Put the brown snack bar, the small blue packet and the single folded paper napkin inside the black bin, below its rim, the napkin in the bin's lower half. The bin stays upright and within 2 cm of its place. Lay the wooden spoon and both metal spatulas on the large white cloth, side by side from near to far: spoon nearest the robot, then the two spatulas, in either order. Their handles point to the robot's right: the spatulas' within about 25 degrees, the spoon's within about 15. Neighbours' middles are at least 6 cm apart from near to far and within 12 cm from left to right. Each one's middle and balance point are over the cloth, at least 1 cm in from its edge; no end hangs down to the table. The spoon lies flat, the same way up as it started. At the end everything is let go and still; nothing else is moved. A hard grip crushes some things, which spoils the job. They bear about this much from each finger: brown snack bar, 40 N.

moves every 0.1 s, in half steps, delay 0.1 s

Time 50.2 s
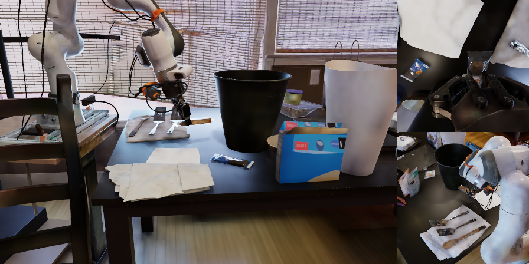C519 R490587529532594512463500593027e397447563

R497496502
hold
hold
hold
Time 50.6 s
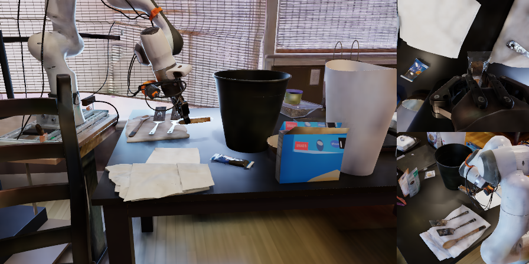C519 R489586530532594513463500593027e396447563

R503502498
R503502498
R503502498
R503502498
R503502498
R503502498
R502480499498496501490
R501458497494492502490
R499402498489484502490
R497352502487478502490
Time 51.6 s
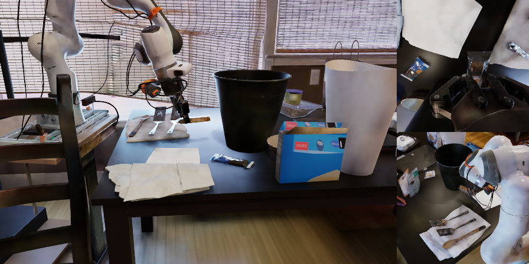C519 R489583529530595511459502591027e392445564

R490312507485474503490
R485292510485472503490
R481290510484472501490
R481294508482470502490
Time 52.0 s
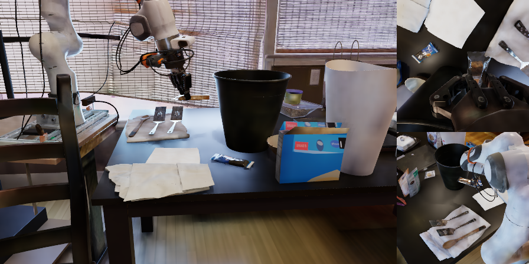C519 R489559529526596507447508584027e379439568

R489302505481468503490
R497308502482468505490
R533320495477464505490
R567330489476458506490
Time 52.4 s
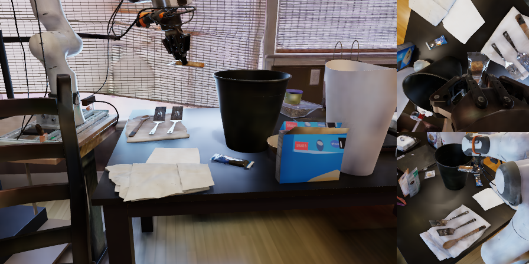C519 R486525529524597501432516572027e364436572

R621374480474452508490
R664414474472450509490
R699472465475454509490
R721514461476456511490
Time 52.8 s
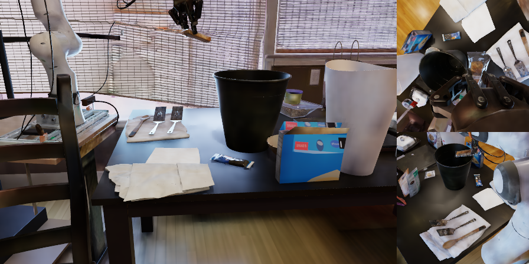C519 R501505526523597492418524553027e373438571

R728542458479458511490
R730550457478460510490
R703576463480466513490
R674600470481472515490
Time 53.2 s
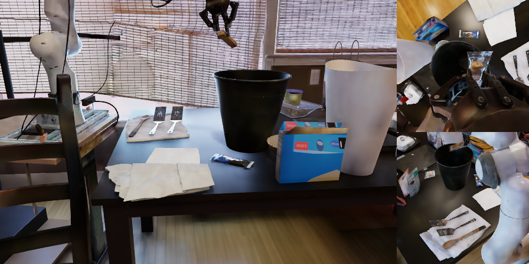C519 R529511521520597485409524535027e398449567

R621630480485480517490
R583648488488488518490
R552656495490492518490
R534656497490494518490
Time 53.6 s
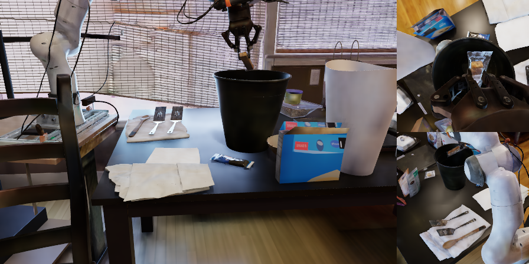C519 R541532518511597479405516527027e416463564

R526654500490496518490
R524656501491498515490
R525658502490500514490
R527660501490500514490
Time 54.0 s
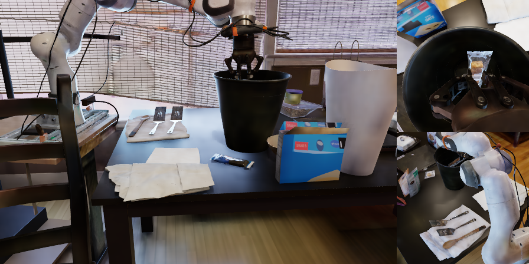C519 R540556518500597476404506526027e425474564

R529648500490500511490
R531636499492500510490
R531604499492500505490
R528574499495500503490
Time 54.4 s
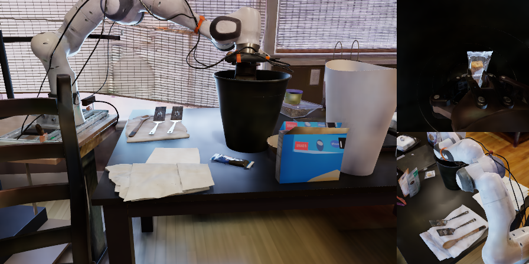C519 R540576518492596472403500526027e431485564

R523542502
R519520504
R515508505
R513506506
